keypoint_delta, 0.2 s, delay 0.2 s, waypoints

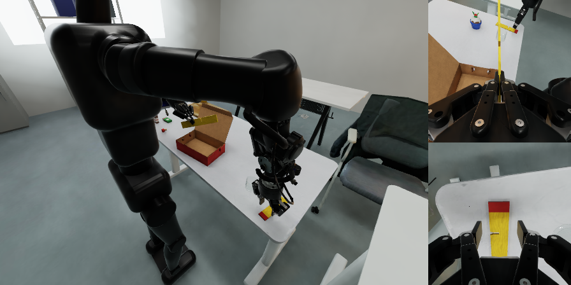R 204 558 375, 15 98 10, -57 0 82, 53. L -99 393 727, 63 56 -54, -54 -18 -82, 4. Camera 602, 1 58 82, 100 -1 0

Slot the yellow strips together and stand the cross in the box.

R503511499501501499495499506 L499501501502501503497499496
